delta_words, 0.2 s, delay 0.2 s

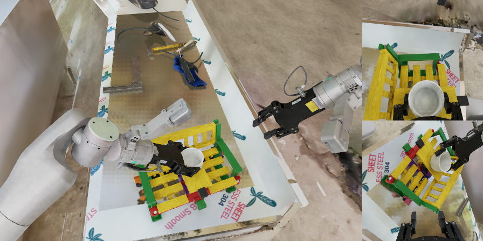R 204 422 370, -65 75 6, -71 -64 31, 39. L 21 508 335, 73 63 27, 36 0 -93, 60. Camera 694, 0 73 68, 100 0 0

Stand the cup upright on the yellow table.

R right 0 tipaway 0 open 1 L left 1 down 3 tipaway 0 close 36
